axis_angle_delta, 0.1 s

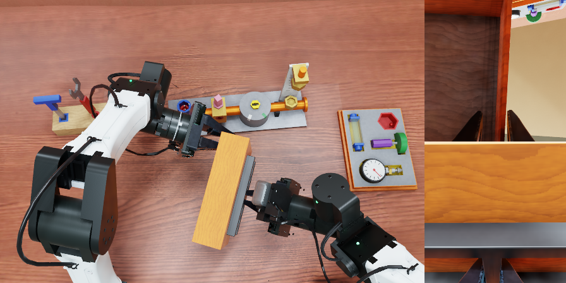R 202 -14 138, 35 85 -39, 94 -30 19, 10. L 305 15 173, -23 -94 -26, 95 -28 17, 18. Camera 37 41 896, 35 1 -94, -3 -100 -2

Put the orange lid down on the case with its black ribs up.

right position: -0.1 0.2 0.4; rotation: 0.49 -0.66 0.57 1.2; gripper: 0.0
left position: 0.5 1.1 -0.2; rotation: 0.61 -0.78 -0.14 1.6; gripper: 2.0
